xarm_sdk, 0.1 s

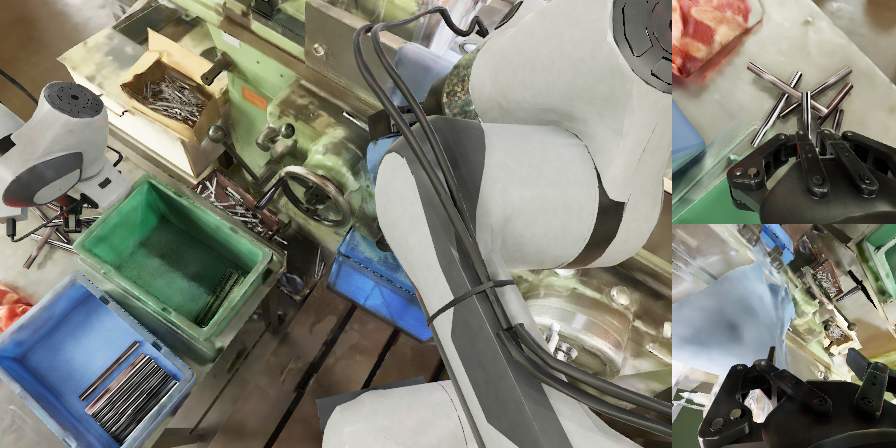R 350 -360 401, 48 2 -88, -1 100 2, 88. L 485 192 32, -2 39 -92, 100 6 0, 11. Camera 45 -143 848, 39 -18 -90, -21 -97 11
right.set_servo_cartesian([350.4, -359.7, 400.9, 178.8, 28.6, -180.0])
right.set_gripper_position(850)
left.set_servo_cartesian([484.9, 192.4, 32.4, -180.0, -22.9, 93.3])
left.set_gripper_position(109)

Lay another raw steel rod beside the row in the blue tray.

left.set_servo_cartesian([479.0, 191.8, 103.7, -181.7, -21.9, 98.8])
left.set_gripper_position(1)
